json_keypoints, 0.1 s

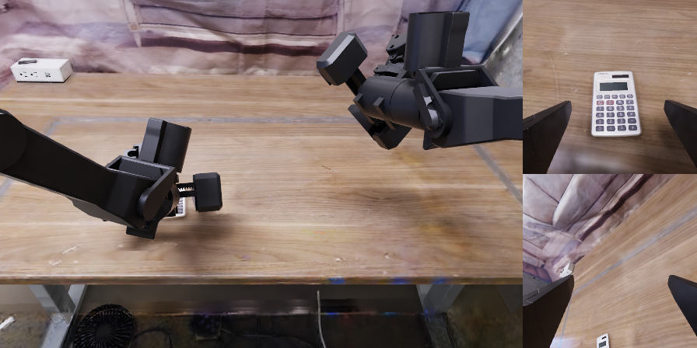R 486 -127 230, 87 37 -33, 0 -67 -74, 86. L 434 161 50, 75 10 -66, 13 -99 -1, 85. Camera -35 20 495, 76 -4 -65, -3 -100 3
{"right": {"points": [381.4, -171.1, 269.4, 485.7, -91.5, 269.3, 486.1, -162.6, 190.7]}, "left": {"points": [344.4, 149.1, 129.0, 441.0, 109.6, 49.9, 427.2, 213.3, 50.6]}}

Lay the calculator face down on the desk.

{"right": {"points": [383.1, -166.8, 275.9, 487.3, -87.3, 271.9, 487.3, -161.7, 196.4]}, "left": {"points": [346.6, 149.7, 119.0, 442.9, 110.5, 39.5, 429.4, 214.3, 40.8]}}
